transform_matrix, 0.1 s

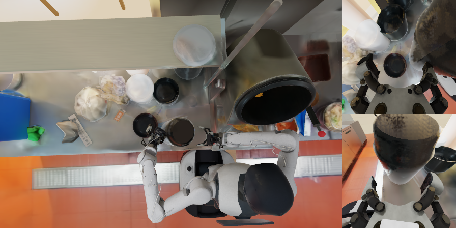R 299 222 257, 11 97 -20, 99 -12 0, 121. L 352 480 298, 73 -24 -64, -51 -81 -27, 120. Camera 367 400 1579, 7 0 -100, -3 -100 0
right matrix: 0.020 0.993 0.114 0.299 0.195 -0.115 0.974 0.222 0.981 0.003 -0.196 0.257; gripper: 0.121
left matrix: 0.457 -0.513 0.727 0.352 -0.527 -0.814 -0.243 0.480 0.716 -0.272 -0.642 0.298; gripper: 0.120

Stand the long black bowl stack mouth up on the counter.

right matrix: 0.019 0.993 0.114 0.300 0.196 -0.116 0.974 0.215 0.980 0.004 -0.197 0.254
left matrix: 0.448 -0.527 0.722 0.350 -0.545 -0.801 -0.247 0.471 0.709 -0.283 -0.647 0.302; gripper: 0.121
